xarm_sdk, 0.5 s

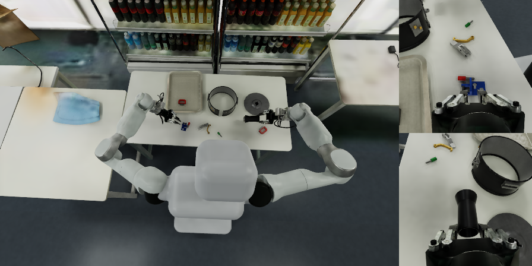R 480 -338 98, 20 53 -82, 97 -2 23, 40. L 456 185 51, -14 -62 -77, -98 22 0, 20. Camera -42 17 1303, 32 2 -95, 3 -100 -1
right.set_servo_cartesian([480.3, -337.6, 98.3, 164.6, -31.4, 96.8])
right.set_gripper_position(378)
left.set_servo_cartesian([455.7, 185.4, 51.4, -179.8, -39.6, -102.6])
left.set_gripper_position(189)

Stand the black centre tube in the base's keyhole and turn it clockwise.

right.set_servo_cartesian([528.5, -340.0, 138.1, 166.2, -10.2, 101.4])
right.set_gripper_position(0)
left.set_servo_cartesian([455.8, 185.4, 51.5, -179.9, -39.6, -102.6])
left.set_gripper_position(177)
